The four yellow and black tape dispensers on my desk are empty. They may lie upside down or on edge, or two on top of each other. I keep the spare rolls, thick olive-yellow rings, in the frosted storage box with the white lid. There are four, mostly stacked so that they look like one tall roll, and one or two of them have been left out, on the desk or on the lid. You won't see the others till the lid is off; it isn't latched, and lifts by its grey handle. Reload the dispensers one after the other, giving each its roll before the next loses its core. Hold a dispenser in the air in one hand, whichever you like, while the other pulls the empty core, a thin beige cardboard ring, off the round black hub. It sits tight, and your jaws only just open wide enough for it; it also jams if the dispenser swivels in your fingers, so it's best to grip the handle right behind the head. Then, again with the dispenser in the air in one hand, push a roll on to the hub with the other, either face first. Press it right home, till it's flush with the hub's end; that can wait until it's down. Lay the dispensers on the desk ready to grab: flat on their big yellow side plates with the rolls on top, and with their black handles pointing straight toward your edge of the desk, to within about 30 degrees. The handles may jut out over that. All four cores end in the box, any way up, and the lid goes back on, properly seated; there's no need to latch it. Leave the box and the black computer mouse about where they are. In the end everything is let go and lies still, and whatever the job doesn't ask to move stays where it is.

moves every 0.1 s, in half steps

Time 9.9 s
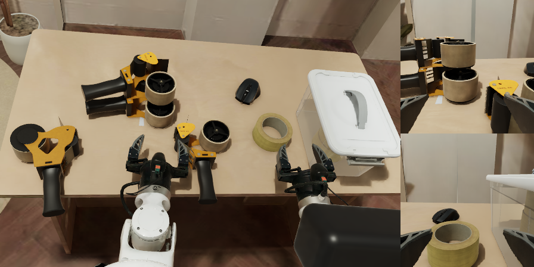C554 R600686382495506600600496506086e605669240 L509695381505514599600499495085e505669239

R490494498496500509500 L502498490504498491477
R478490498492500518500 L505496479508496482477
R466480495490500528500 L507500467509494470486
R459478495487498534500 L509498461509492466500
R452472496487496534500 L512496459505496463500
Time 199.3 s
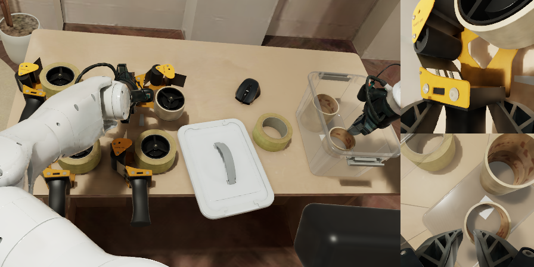C554 R637681395480597515562500578020e642584315 L488692419517566573513572432045e450617304

R501428497 L560456511518510508490
R502448499 L544464511514508506490
R497450499504498500540 L551466511514510504490e506510503
R491444496505496502540 L557464513517510507490e510512506
R488430499508496502540 L575462512518510504490
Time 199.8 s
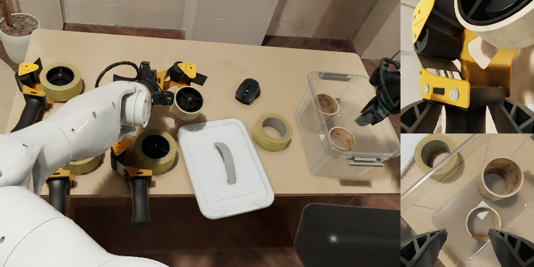C554 R635666395479596518561498580060e643575311 L502685420520558579502580441045e452619305

R492452498504498503532 L555470509515508503490
R470474498509496504520 L549472510514508504490
R444486498514492506508 L556470511517510507490
R425482495518488508500 L575464512520512508490
R445486495513492507500 L553470510514508504490
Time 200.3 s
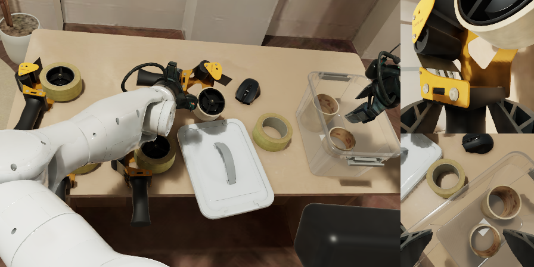C554 R625660395474593527557492582085e647570305 L517680421525549583494587451045e456620309

R445494495513492507500 L549470510514508504490
R435500501518490508500 L555464514517510507490
R420502495519488510500 L572462512520512508490
R445502495513492507500 L550470509515508503490
R445504495512492505500 L537474510511506503490
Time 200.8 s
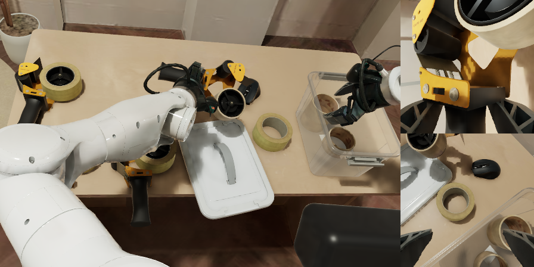C554 R610660395467587538551483584085e650570302 L530676422529542586486591461045e461621312

R436506500517492507500 L533472512512506505490
R423510496518490508500 L542468511514508504490e516510509
R447510494511492508500 L528474510511504503490e512510505
R445512495511492508500 L509484509
R436514500517492507500 L499488507
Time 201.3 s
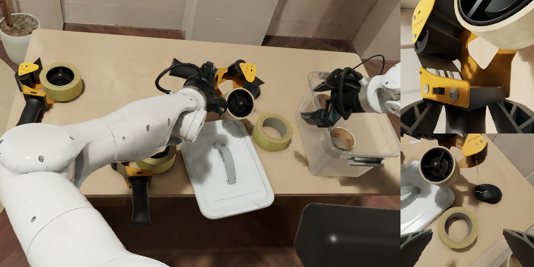C554 R595661396459578548547473584085e650572303 L537673422532538587482592466045e463622314

R424520493517488507500 L498488508
R447514494510490506500 L498488508
R449518498512492505500 L498486508
R445518502516492505500 L499486507
R440522493513490507500 L499488507
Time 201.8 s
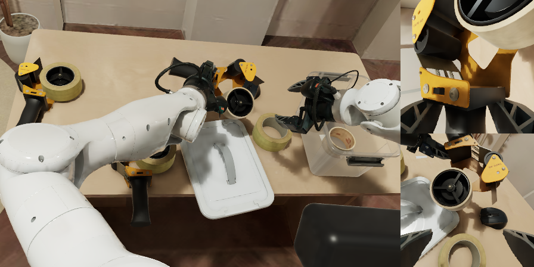C554 R580664397452568555542463583085e648576307 L536672423531537587482593467045e463622314

R453518498510492506500 L500492504
R471514497506496503500 L499494503
R477512499505496502500
R478510501505496502500
R479512500504496503500
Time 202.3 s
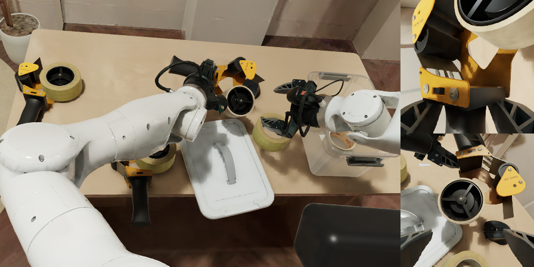C554 R573667397447563557540460582085e646579310 L536671423531537588482593468045e463622314

R485508501504498503500
R488508502504498503500
R486508503505498502500
R488508502
R487508500503498501500
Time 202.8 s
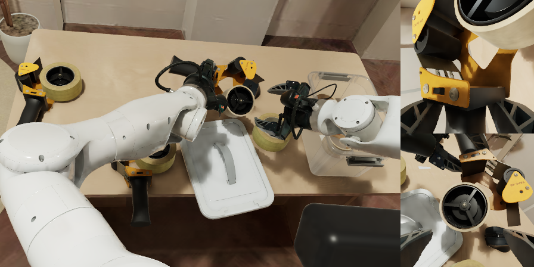C554 R570669397446561558540457581085e645581312 L536671423531537588482593468045e463622314

R491504500
hold
hold
hold
R488516516
R475532529
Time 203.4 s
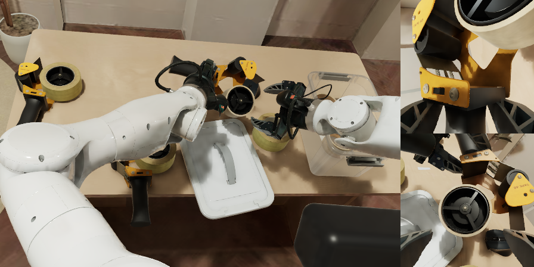C554 R567671399445560558539457581085e642583314 L536671423531537588482593468045e463622314

R473544535
R479546534499500498500
R485540528
R484528522
R483518518
